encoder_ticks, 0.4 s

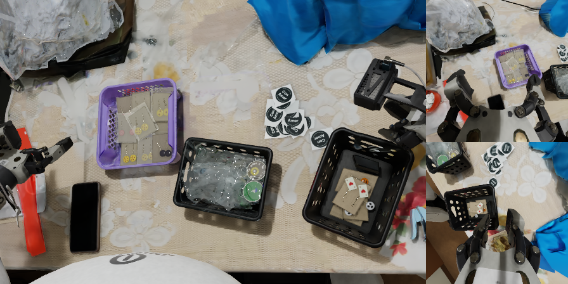R joints -90 -26 90 -110 -16 -40 67, 335 -285 144, 15 54 -83, 86 -49 -16, 35. L joints 109 -81 -122 -134 51 -29 -61, 355 344 216, 79 -21 -57, -25 -97 2, 120. Camera 148 -205 877, 23 29 -93, -1 -95 -30
1020,1754,3070,793,1866,1590,2812,35,3293,1127,660,527,2631,1723,1356,120

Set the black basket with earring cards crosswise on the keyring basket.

1113,1748,2960,822,1868,1566,2835,34,3293,1127,660,527,2631,1723,1356,120
